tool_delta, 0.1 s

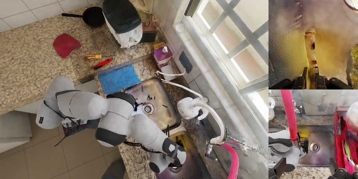R 185 584 -290, 45 87 21, 39 2 -92, 88. L 331 1058 -80, 64 70 32, -69 71 -17, 17. Camera 978, 0 95 30, 100 0 0

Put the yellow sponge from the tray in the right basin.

R500500500500500500501 L499500502500500500486
